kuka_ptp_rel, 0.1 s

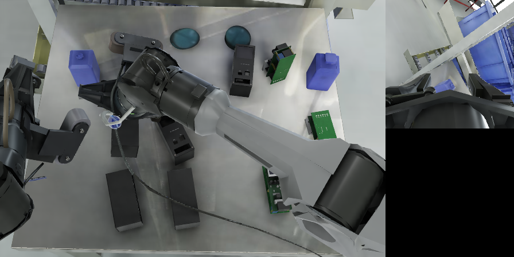R joints 56 123 -110 -5 58 60, 316 129 88, 29 28 -91, 1 95 30, 44. L joints -42 56 -40 64 58 44, 278 272 216, 84 27 -47, 54 -48 69, 59. Camera -4 20 712, 41 -1 -91, 1 -100 2

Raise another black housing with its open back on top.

R: PTP_REL {A1 -1.38, A2 -3.24, A3 4.67, A4 2.68, A5 -1.50, A6 6.20}
R: GRIP(0.0)
L: PTP_REL {A1 -5.92, A2 0.21, A3 0.12, A4 0.43, A5 0.47, A6 -0.53}
L: GRIP(59.8)
